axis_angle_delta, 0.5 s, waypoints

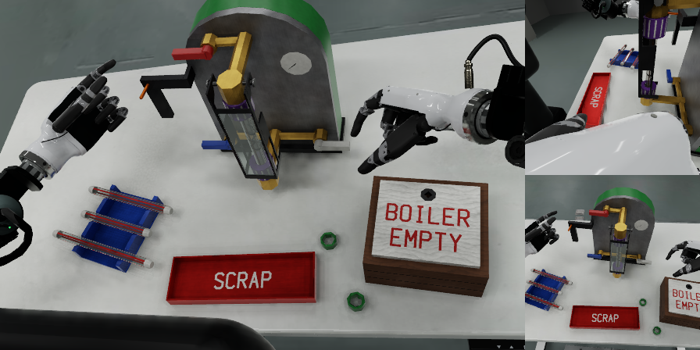R 393 -166 180, -22 88 -41, 97 19 -12, 53, tips -42 115 191, -42 184 204, -49 122 151, -69 128 142, -89 134 133. L 495 194 246, 47 -64 60, 88 28 -39, 66, tips 37 80 198, 39 176 209, 44 111 154, 66 116 149, 87 119 142. Camera 6 -209 714, 53 25 -81, 13 -97 -22

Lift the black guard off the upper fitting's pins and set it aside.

right position: 1.0 2.6 0.2; rotation: 0.79 -0.19 -0.58 4.9; gripper: 5.0
left position: -2.4 -1.8 0.2; rotation: 0.87 -0.49 -0.02 3.6; gripper: 6.3
